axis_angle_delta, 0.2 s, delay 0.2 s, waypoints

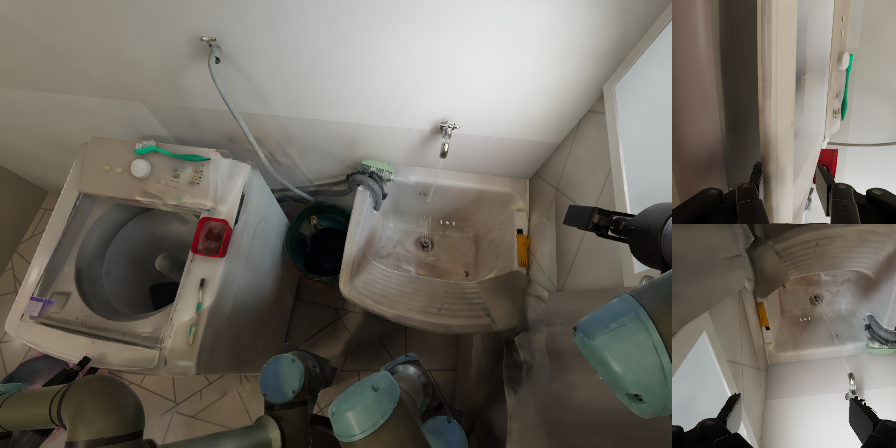R 387 -264 1038, 46 3 -89, -1 100 3, 87. L -148 726 568, 96 -7 -28, 29 4 96, 45. Camera 98 -8 1525, 34 22 -92, 33 -94 -10

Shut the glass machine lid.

right position: 0.0 0.0 0.0
left position: 0.0 0.0 -1.4; rotation: 0.10 -0.96 0.25 0.8; gripper: 4.5
